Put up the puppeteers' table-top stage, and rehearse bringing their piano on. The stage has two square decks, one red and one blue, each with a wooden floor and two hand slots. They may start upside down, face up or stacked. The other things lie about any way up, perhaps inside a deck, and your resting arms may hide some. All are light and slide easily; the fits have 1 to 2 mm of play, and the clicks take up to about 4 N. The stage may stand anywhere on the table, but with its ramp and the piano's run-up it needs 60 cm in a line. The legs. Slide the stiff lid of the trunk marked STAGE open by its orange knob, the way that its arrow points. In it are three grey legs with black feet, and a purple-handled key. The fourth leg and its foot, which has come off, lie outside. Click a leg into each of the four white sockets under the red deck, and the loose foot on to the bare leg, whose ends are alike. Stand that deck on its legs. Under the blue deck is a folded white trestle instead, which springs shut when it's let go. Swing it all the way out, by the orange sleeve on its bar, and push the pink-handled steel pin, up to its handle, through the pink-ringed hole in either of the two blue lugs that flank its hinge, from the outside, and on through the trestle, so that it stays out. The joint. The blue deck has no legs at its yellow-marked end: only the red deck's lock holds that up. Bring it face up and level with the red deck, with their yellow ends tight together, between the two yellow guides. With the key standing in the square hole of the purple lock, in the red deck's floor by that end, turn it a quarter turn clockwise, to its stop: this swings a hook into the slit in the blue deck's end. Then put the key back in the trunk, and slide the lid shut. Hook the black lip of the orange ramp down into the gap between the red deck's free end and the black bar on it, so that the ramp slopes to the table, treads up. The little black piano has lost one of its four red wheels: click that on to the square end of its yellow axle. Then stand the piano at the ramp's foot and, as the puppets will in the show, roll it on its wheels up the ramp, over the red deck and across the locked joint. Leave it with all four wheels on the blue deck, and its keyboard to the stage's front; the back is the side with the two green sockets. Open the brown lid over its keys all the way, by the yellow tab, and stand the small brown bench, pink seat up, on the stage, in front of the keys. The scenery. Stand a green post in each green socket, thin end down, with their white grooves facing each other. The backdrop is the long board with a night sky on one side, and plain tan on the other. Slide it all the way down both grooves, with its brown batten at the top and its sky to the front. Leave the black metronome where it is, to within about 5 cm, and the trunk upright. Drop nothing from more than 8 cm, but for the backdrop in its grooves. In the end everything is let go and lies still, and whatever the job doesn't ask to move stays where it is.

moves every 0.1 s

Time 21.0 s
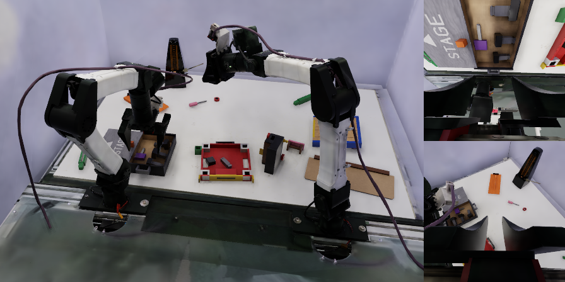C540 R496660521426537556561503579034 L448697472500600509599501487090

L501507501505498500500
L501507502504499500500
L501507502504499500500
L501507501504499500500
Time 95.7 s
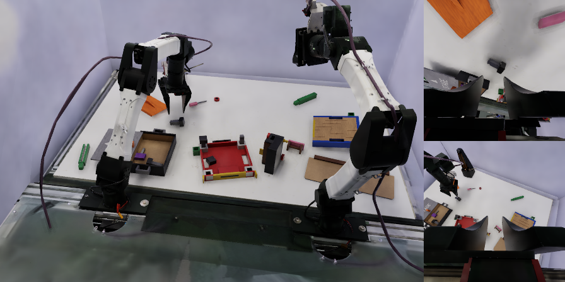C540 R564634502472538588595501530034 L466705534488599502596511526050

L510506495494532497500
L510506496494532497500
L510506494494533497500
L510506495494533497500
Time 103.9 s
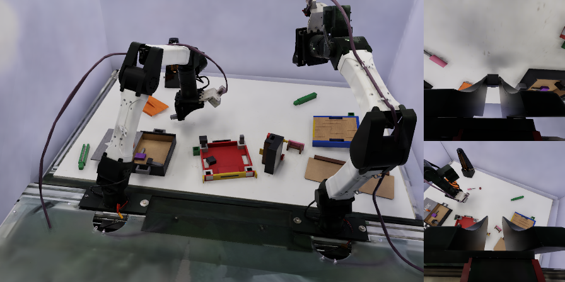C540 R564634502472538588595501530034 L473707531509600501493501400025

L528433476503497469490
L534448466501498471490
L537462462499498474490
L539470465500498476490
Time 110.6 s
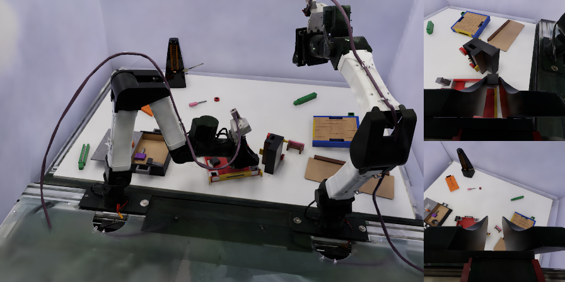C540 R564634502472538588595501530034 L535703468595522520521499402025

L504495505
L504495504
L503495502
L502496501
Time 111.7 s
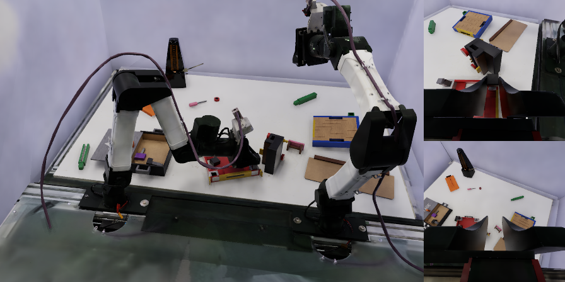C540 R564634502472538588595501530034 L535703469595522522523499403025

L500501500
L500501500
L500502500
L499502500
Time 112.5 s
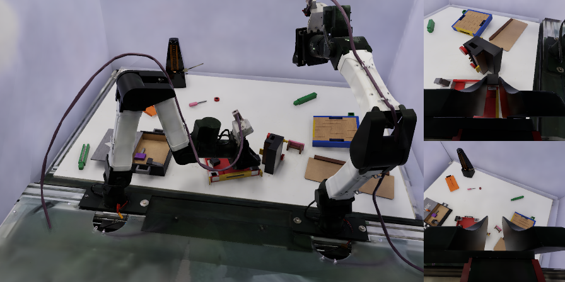C540 R564634502472538588595501530034 L536705469595522522523499403025

L499498500
hold
hold
hold
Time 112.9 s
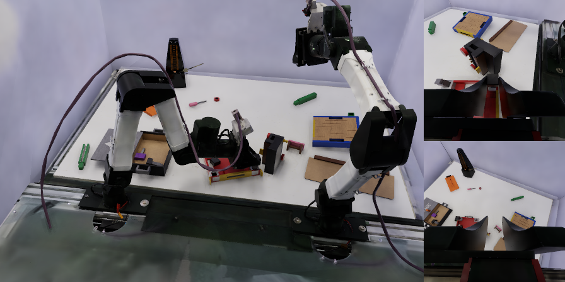C540 R564634502472538588595501530034 L536704469595520522523499403025

L498501500
L498501500
L498502499
L499503499
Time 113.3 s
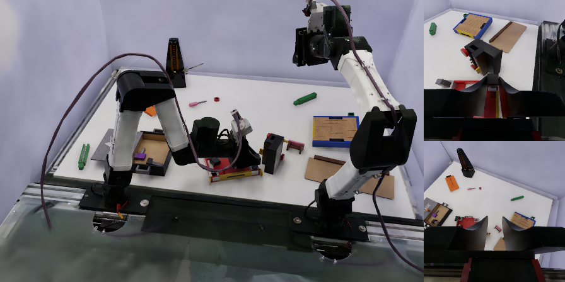C540 R564634502472538588595501530034 L536704469596520522523499403025

L499503499
L499502500
L499502500
L499506500
L499509500
L499512500
L500513500
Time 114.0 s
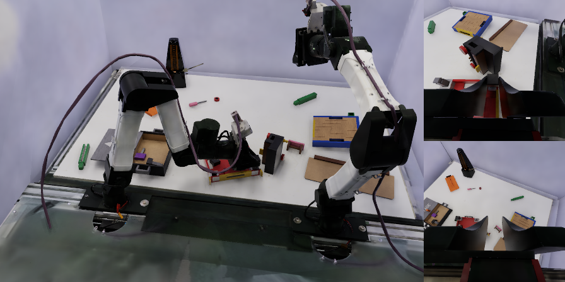C540 R564634502472538588595501530034 L536705469595520522523499403025

L500512500
L499513500
L498513499
L498511499
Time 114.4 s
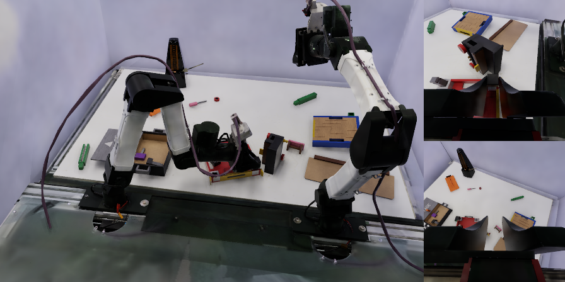C540 R564634502472538588595501530034 L536707469596518522523499403025

L498509499
L498509499
L498509499
L498509499
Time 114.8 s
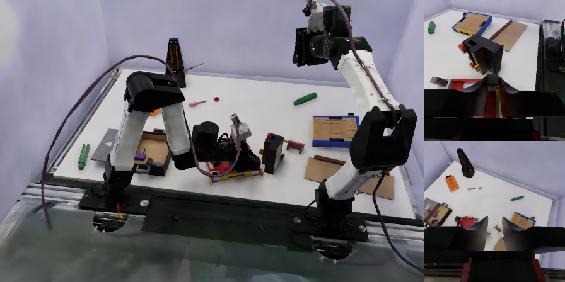C540 R564634502472538588595501530034 L536707469596518522523499403025

L498509500499500503490
L498509500499500503490
L498509499499500503490
L498508499499500503490
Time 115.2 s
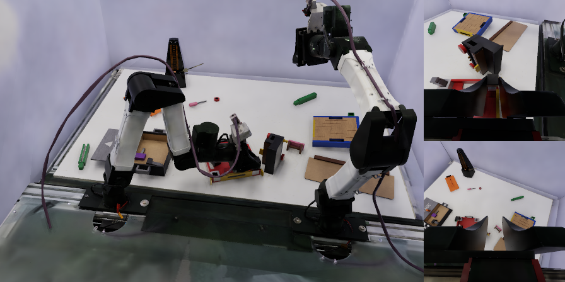C540 R564634502472538588595501530034 L536707469596517522523499403025

L498508499499500503490
L498508500499500504490
L498508499499500503490
L498508499499500503490
R500500500500500500487 L499504500499500502516
R500500500500500500487 L500500500500500500516
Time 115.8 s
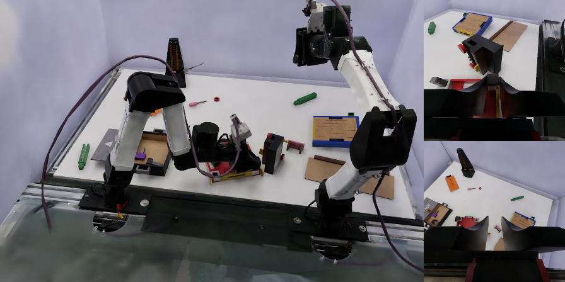C540 R564634502472538588595501530031 L536707469596517522523499403026

R500500500500500500491 L500500500500500500514
L503486501502500495500
L507475503503500491500
L508472503504500490500
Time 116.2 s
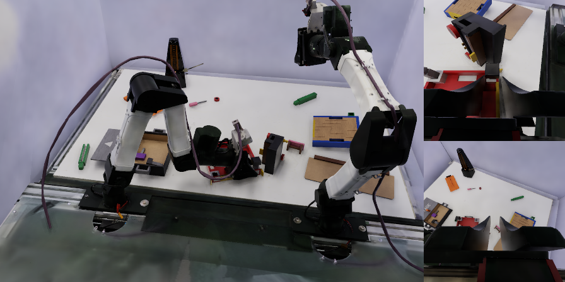C540 R564634502472538588595501530022 L534714468594527522523498403040

L499470502504500490500
L490468501504500489500
L480466499504500490500
L476465499504500490500
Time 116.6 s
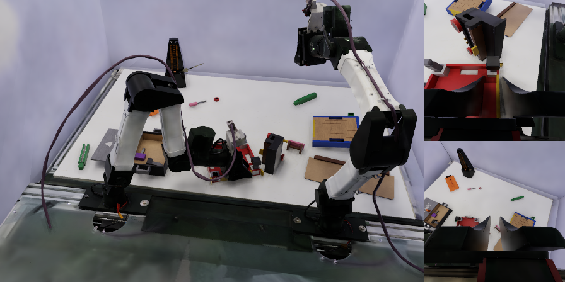C540 R564634502472538588595501530022 L528714468593528522524498403040

L487460501505501488500
L500456503506501486500
L510452505507501484500
L512450505507501484500
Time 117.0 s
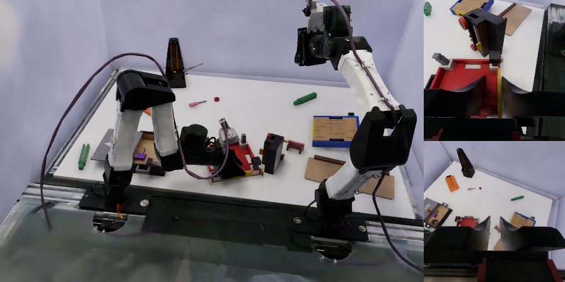C540 R564634502472538588595501530022 L524712467594527523524498403040

L513448505507501483500
L513447506508501483500
L513447507507501483500
L513447507508501483500
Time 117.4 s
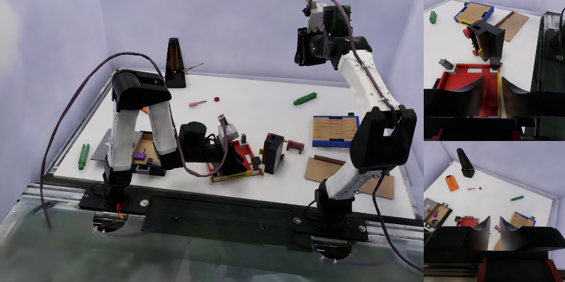C540 R564634502472538588595501530022 L525708468595523523524498403040

L513444508508500483500
L514442509508500482500
L514438511509500481500
L514436513509499481500
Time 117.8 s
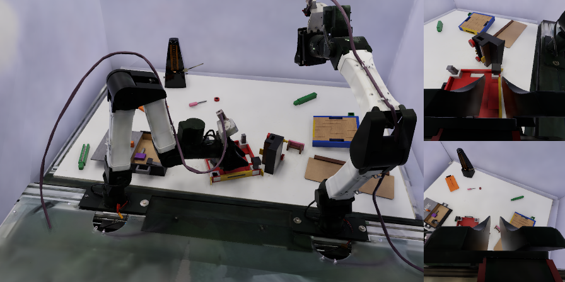C540 R564634502472538588595501530022 L526703469595518524524499403040

L512428517510498480500
L511420519510497479500
L509429516509498481500
L508436514509498483500
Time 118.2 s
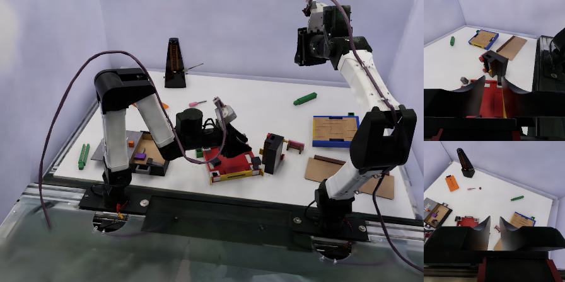C540 R564634502472538588595501530022 L528692473596507528528501404040

L504439516508497485500
L502434521509495485500
L500422527510494483500
L501430520510496484500
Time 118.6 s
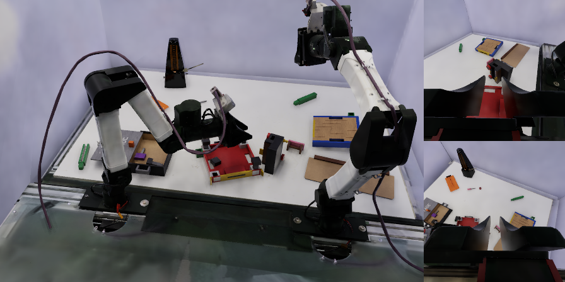C540 R564634502472538588595501530022 L527681479595500532532502405040

L501445513508497486500
R499500500498497499500 L497449514508496489500
R498501500497494497500 L493443522508494488500
R498501500496491495500 L490430529509492487500
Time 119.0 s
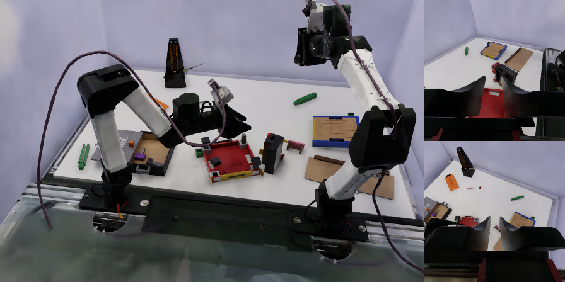C540 R564634502472539588595501530022 L526678482594499535535503407040

R497500499497492496500 L492432523509494486500
R497499497498493497500 L496444513509497488500
R490503494497490496500 L492449514508496490500
R484506493495487495500 L487446522508493491500
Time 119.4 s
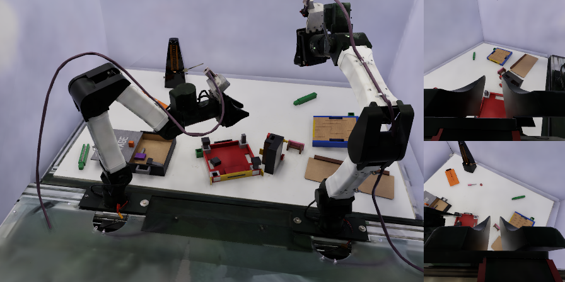C540 R564635503468543584593499536022 L524670489591495542542504409040

R479510492494484493500 L481434530509490489500
R481509493495486494500 L485434523509492488500
R473515490495486494500 L482437521509492490500
R467518488495486495500 L479443522508492492500
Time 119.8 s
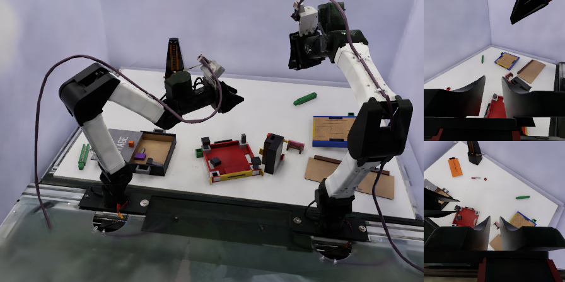C540 R558639501461548578588496547022 L519661497587492549549505413040

R461523487494485494500 L473441528507489493500
R472523490494490495500 L478443522508491492500
R474530491493492494500 L477444519508491493500
R474534490493494494500 L473447519508491494500
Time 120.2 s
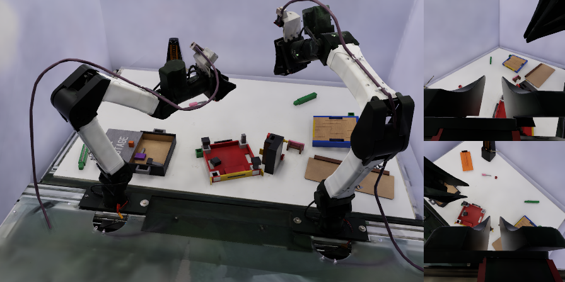C540 R548643498453552571582495558022 L513655504582492557557505418040

R467536489493493494500 L466445525507488494500
R474529492495495495500 L472445519508490493500
R475525496497496496500 L471445516508491494500
R474524497498497497500 L469448515507490495500
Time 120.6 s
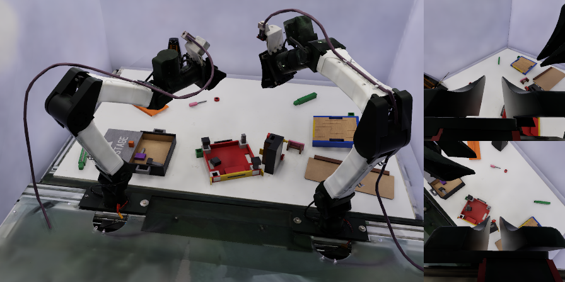C540 R539650495450558565576494564022 L506650511577493564564505423040

R467527495498496497500 L461447519507488496500
R472523496498497498500 L468449513508490495500
R473523497498498498500 L467450510507490496500
R473522498498498498500 L464452509506489497500
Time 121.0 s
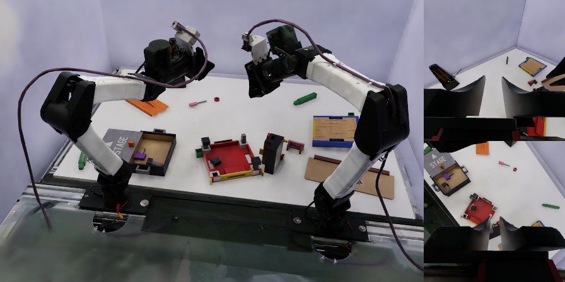C540 R529658492448561560572493569022 L495645517569496572573505431040

R467526496498497498500 L457450513506487498500
R472523496498497498500 L464451509507489497500
R473524496498498498500 L464454506507489497500
R472523496498498498500 L462458503506489498500
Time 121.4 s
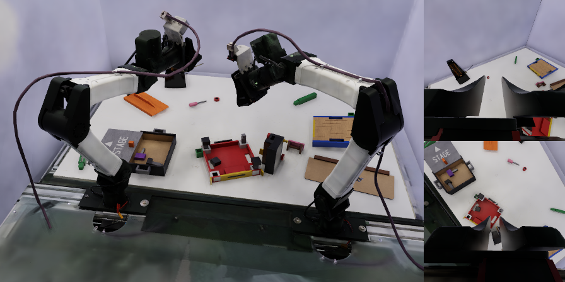C540 R520664490447564555568493573022 L485640521560500580580505440040

R465526494498497498500 L454456505505487499500
R471524494498497498500 L461455503507489498500
R473524495498498498500 L462455499507489498500
R472523496499498498500 L461460496505489499500
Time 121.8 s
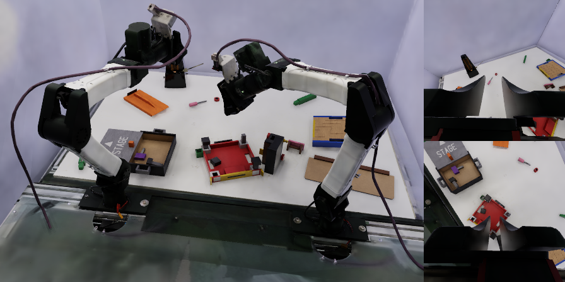C540 R511671487446567551563493577022 L473637524550504586586505449040

R466525494499497498500 L454460496504486500500
R471522494498497498500 L461459497506488499500
R472522494498498498500 L462461493505489500500
R471519495499498499500 L460465490504488500500
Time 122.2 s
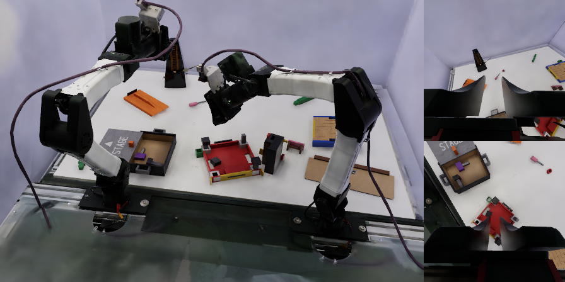C540 R502678485446570546559493580022 L461635524539510591592505460040

R464521494499497499500 L452465489503486501500
R469515495500497499500 L463464489505489500500
R467513496500497500500 L465465486504489501500
R465509498501497501500 L464469484503489501500
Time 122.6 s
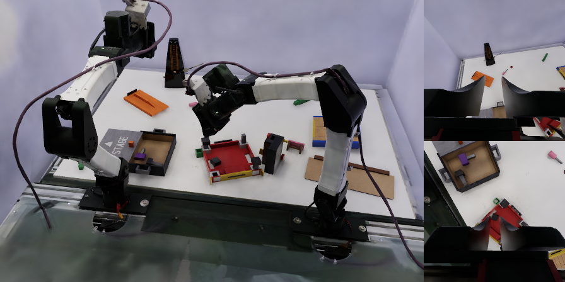C540 R494687481447574541555494583022 L450634522527517595596505471040

R458510497501496501500 L456471481501486502500
R466508497500497501500 L465470484504489501500
R467511496499496500500 L469471481504489501500
R466511496499496500500 L470475479502489501500
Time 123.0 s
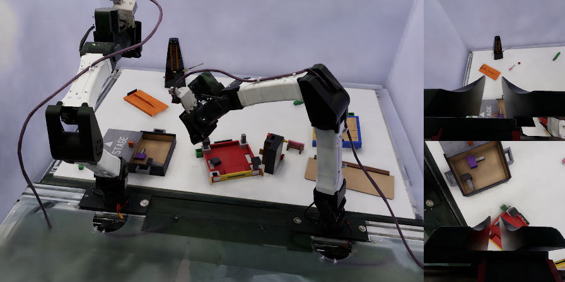C540 R485693480446576537550494586022 L439634518516524596598504483040

R459514494499494499500 L463476476501487502500
R467511493499495500500 L470472481503489502500
R467514491498493499500 L473475478503490502500
R467514492497492498500 L474478477501490502500
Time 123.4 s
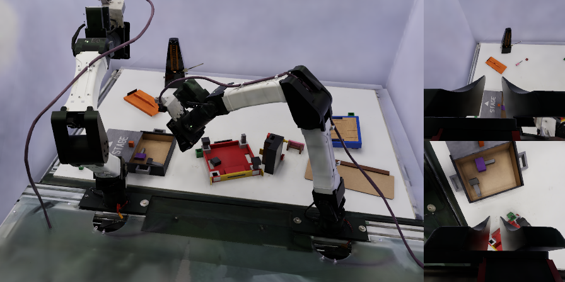C540 R475698478446578533546494589022 L429634513504532595600504494040

R458515491497490498500 L469481473500487502500
R469514489497491497500 L476477478502490502500
R474519483494487494500 L478480475501490502500
R476519483493484492500 L475484472499488502500
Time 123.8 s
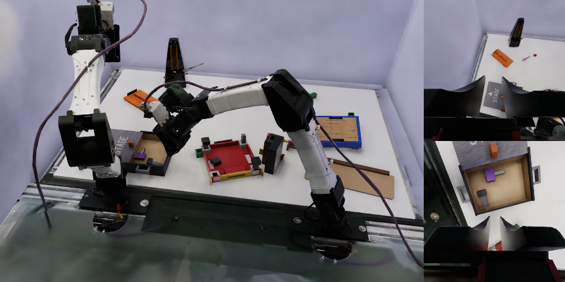C540 R465703477445579527539496592022 L421636507493541591600504506040

R475515487493484492500 L474485472499488502500
R484515486492482490500 L474488468496486501500
R495513484490480488500 L475491466494486500500
R501509485491482489500 L480490472496489501500
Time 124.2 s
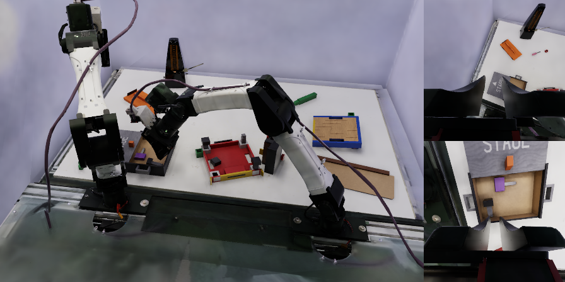C540 R457706477447583515525498597022 L413638497481551584598504520040

R505506487493487492500 L480496471494488500500
R509506487494491493500 L482502470491488499500
R509505489495494495500 L485497477494490499500
R506503492496496496500 L486500477493489499500
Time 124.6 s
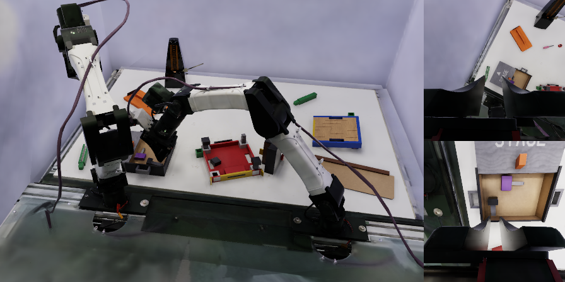C540 R458707474450586508518501598022 L408643489474563573595503531040

R504503494497497497500 L486504477491490497500
R503502496498498498500 L484509476487488496500
R502502497 L483512478485488494500
R501502498 L487515485485491493500
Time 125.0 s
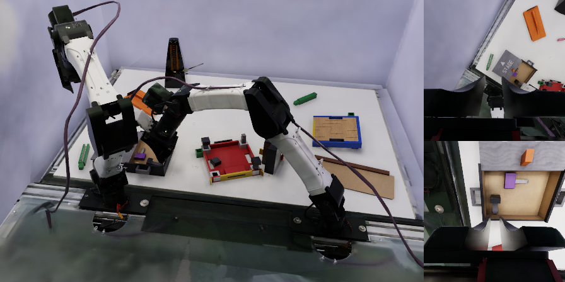C540 R458708473451587506515502599022 L404650482473578556591501542040

L489516490487493493500
L490511494491495496500
L492505498495497498500
L492502501497498500500
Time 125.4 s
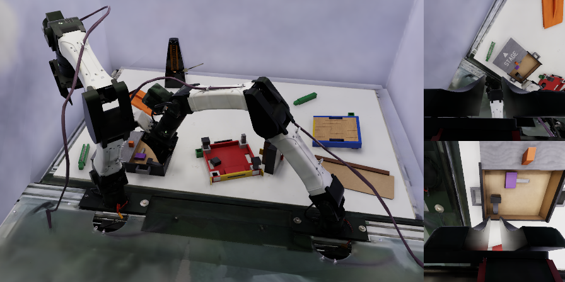C540 R459708473452587505515503599022 L402657479478588542589500546040

L492502504498499500500
L491501505499499501500
L492500506500499501500
L492500505501499502500
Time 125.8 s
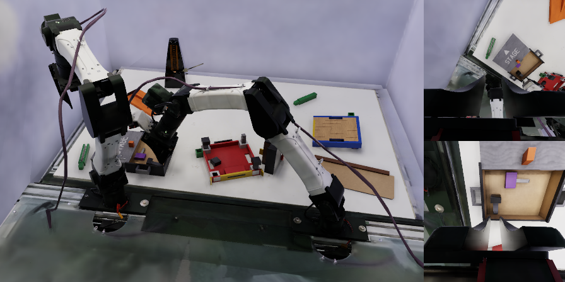C540 R459708473452587505515503599022 L402660479482592535588499547040

L492501505500499501500
L492501505500499501500
L493500505
L494497505502500503500
